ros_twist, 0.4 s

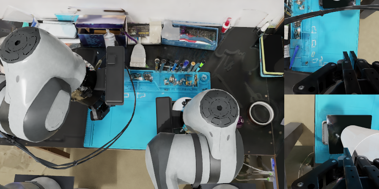R 237 -152 165, 12 1 -99, 99 6 12, 5. L 266 68 274, 1 -29 -96, -100 -5 0, 7. Camera 71 -24 963, 30 1 -95, 4 -100 0

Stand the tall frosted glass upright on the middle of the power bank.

right_twist: {linear: {x: 0.000, y: 0.003, z: 0.002}, angular: {x: 0.00, y: -0.01, z: 0.00}}
right_gripper: {position: 0.000}
left_twist: {linear: {x: 0.000, y: 0.000, z: 0.000}, angular: {x: 0.00, y: 0.00, z: 0.00}}
left_gripper: {position: 0.006}
